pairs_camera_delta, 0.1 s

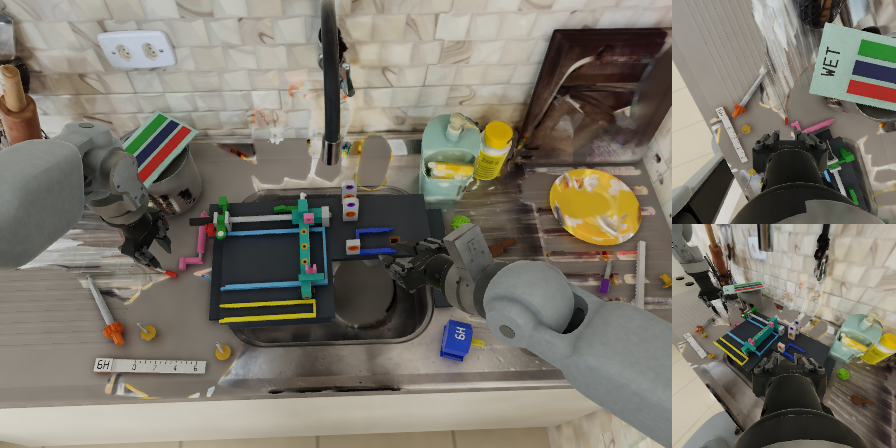R 90 45 858, -44 -17 88, 80 -53 29, 35. L -318 63 955, 4 49 87, 33 -83 45, 33. Camera 952, 0 -48 -88

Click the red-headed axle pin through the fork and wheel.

R: position x=+0 y=+0 z=+0 rotation rx=+0.0 ry=+0.0 rz=-0.1 grip=-1 | L: position x=-2 y=+7 z=+14 rotation rx=+0.0 ry=+0.2 rz=+0.4 grip=-17
